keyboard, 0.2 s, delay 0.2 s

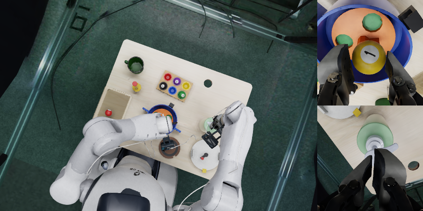R 263 1245 2, -20 97 -17, -65 1 76, 0. L 12 1421 -1, 3 100 -4, -97 2 -24, 40. Camera 1535, 0 100 8, 100 0 0

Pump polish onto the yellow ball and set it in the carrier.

L> a1 f2 s1 i1 e1 x40
